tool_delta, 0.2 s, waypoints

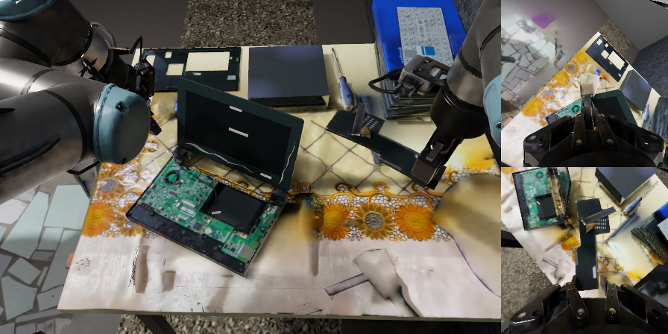R 248 539 379, -3 100 2, 66 0 75, 54. L -221 525 507, 16 94 29, 78 -30 56, 20. Camera 716, -5 81 59, 100 6 0

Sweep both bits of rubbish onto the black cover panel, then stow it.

R500501500500500500460 L543479587505522527480
